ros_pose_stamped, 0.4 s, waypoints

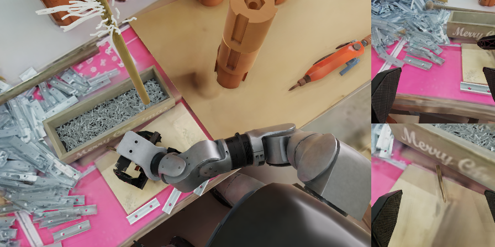R 301 -9 47, 77 19 -62, 20 -98 -4, 82. L 163 150 124, 95 -12 -31, -13 -99 -2, 82. Camera 119 16 756, 17 -21 -96, -79 -62 0
right_pose: {position: {x: 0.3008, y: -0.0091, z: 0.0465}, orientation: {x: -0.895, y: -0.082, z: -0.433, w: 0.064}}
right_gripper: {position: 0.0822}
left_pose: {position: {x: 0.1627, y: 0.1497, z: 0.1245}, orientation: {x: 0.806, y: -0.059, z: 0.588, w: 0.029}}
left_gripper: {position: 0.0822}

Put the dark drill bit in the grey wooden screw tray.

right_pose: {position: {x: 0.3081, y: -0.0064, z: 0.0496}, orientation: {x: -0.896, y: -0.100, z: -0.431, w: 0.048}}
